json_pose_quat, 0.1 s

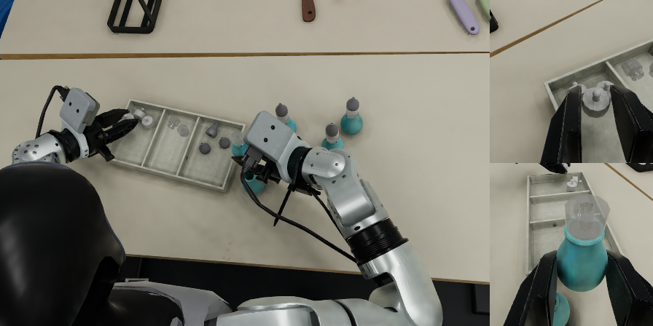R 283 -71 87, 41 83 -37, 90 -44 -1, 30. L 364 144 57, 65 -59 -48, -67 -74 1, 19. Camera -8 -203 742, 37 18 -91, 4 -98 -18
{"right": {"position": [0.283, -0.071, 0.087], "rotation": [0.299, -0.705, -0.434, -0.475], "gripper": 0.030}, "left": {"position": [0.364, 0.144, 0.057], "rotation": [0.185, 0.804, -0.306, 0.476], "gripper": 0.019}}

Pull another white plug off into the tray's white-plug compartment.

{"right": {"rotation": [0.300, -0.705, -0.434, -0.474], "gripper": 0.000}, "left": {"position": [0.361, 0.148, 0.038], "rotation": [0.183, 0.809, -0.305, 0.468], "gripper": 0.000}}
